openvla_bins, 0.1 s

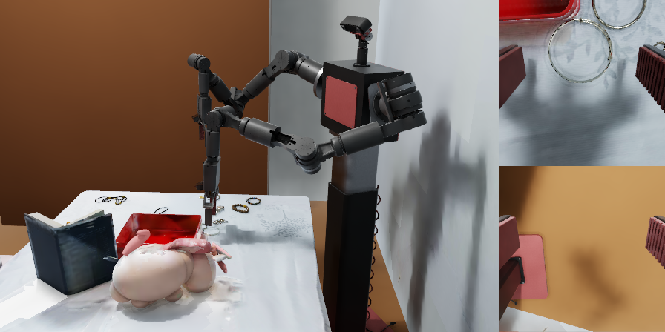R -202 -103 2359, -2 93 37, -34 -35 87, 86. L -136 185 1818, -6 94 35, 11 -34 94, 77. Camera 847, 0 -94 -34

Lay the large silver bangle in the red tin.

128 128 128 128 128 128 255 127 132 130 128 128 128 237
